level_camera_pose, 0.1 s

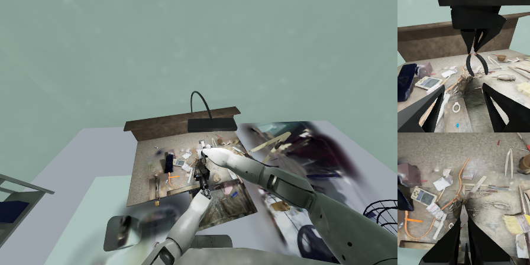R 30 789 503, -18 89 42, 97 7 25, 14. L 15 839 413, -16 11 98, 98 10 15, 75. Base. Camera 955, 0 72 69, 100 0 0
R507697376482589542597507525014 L504710353484511598598510515075 B500500500

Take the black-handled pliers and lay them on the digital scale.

R504699375482588543597508523000 L505710352484512598598509515076
